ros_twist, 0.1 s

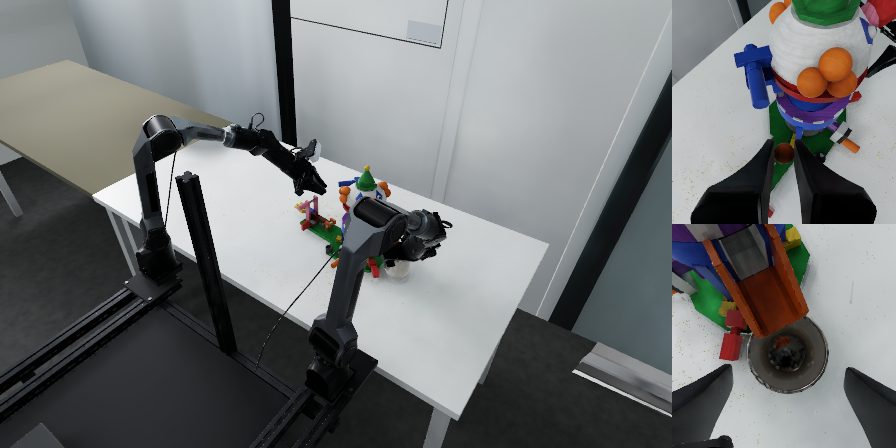R 389 -255 79, 26 38 -88, 82 -58 -1, 94. L 389 31 200, 43 -57 -69, -83 -55 -6, 16. Camera -458 -636 948, 63 45 -63, 59 -81 1

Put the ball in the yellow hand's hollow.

right_twist: {linear: {x: 0.000, y: 0.000, z: 0.000}, angular: {x: 0.00, y: 0.00, z: 0.00}}
right_gripper: {position: 0.094}
left_twist: {linear: {x: 0.072, y: 0.092, z: -0.068}, angular: {x: 0.23, y: 0.21, z: -0.04}}
left_gripper: {position: 0.000}
